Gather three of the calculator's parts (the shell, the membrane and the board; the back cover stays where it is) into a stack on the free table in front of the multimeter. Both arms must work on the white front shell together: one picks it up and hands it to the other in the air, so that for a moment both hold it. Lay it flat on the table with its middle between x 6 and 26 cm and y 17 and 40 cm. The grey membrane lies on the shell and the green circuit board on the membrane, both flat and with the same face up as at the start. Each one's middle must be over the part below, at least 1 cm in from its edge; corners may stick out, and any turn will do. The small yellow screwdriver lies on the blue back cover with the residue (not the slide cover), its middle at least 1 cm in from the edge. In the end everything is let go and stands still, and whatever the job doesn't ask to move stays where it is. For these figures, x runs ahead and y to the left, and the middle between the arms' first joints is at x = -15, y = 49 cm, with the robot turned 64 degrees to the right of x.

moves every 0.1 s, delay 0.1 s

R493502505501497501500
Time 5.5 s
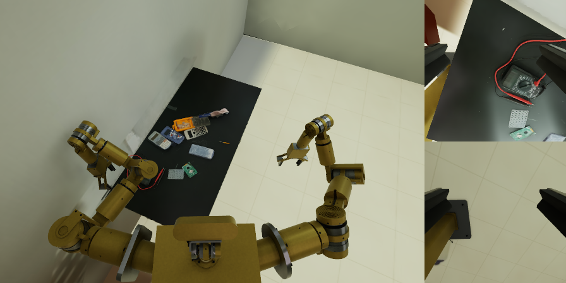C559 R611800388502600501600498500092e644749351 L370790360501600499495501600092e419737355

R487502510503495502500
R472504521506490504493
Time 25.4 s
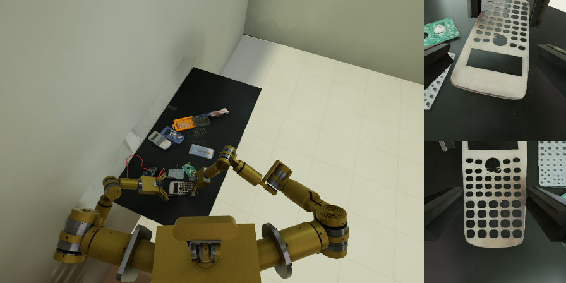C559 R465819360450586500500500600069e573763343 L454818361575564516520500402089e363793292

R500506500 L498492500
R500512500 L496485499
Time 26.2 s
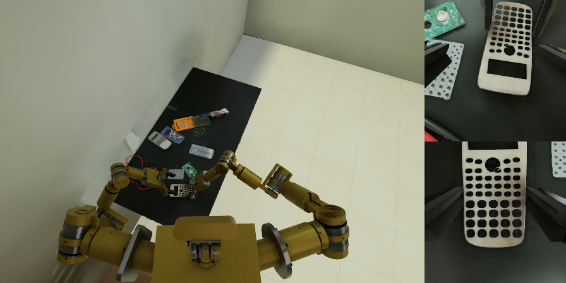C559 R465829360449586500500500600069e575767340 L451819367556582508514500401090e370785319

R501505499500500500514 L499502539500508529500
R501501500 L496502539500508529500
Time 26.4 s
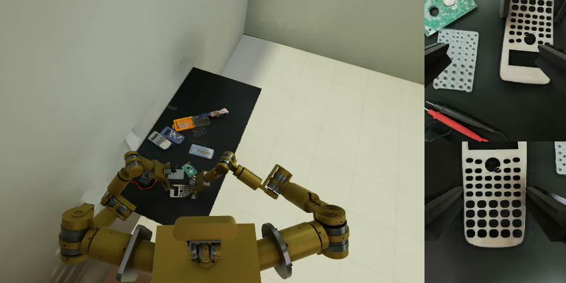C559 R465831360449586500500500600070e575767339 L449821374537593504508501400090e380776333

R500500500500500500511e502496504 L496505535500507526500
L497508530499506523500
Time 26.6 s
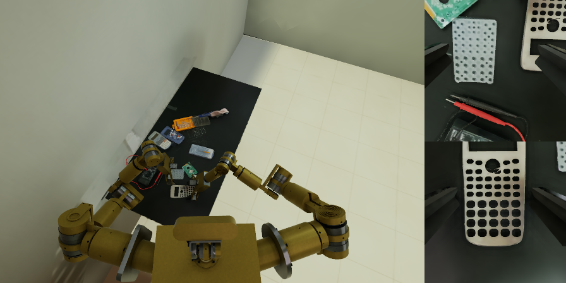C559 R465832360449586500500500600080e575767339 L447823381516599501502501400090e390766344

R501500502 L499511517500503513500
L501513506501501503500
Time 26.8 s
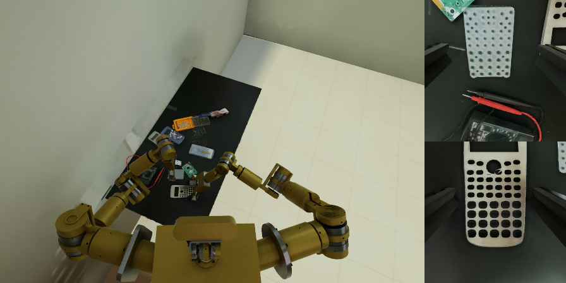C559 R465831360449586500500500600081e576767340 L447825387502600500498500400090e398759348

L499513500
L499509499
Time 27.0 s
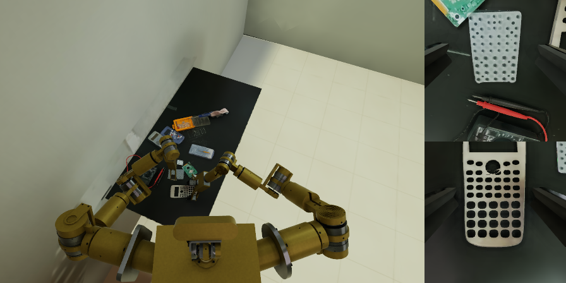C559 R465831360449586500500500600081e576767340 L448828387501600500497500400090e399758348

L500504500
hold
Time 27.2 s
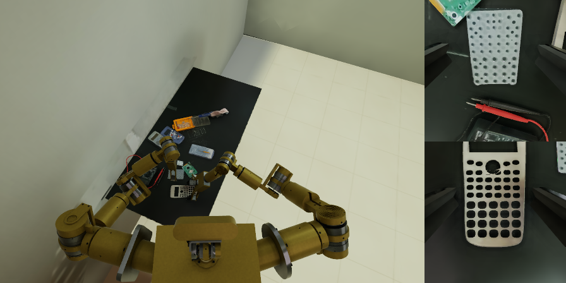C559 R465831360449586500500500600081e576767340 L448829387501600500497500400090e399759348

hold
hold
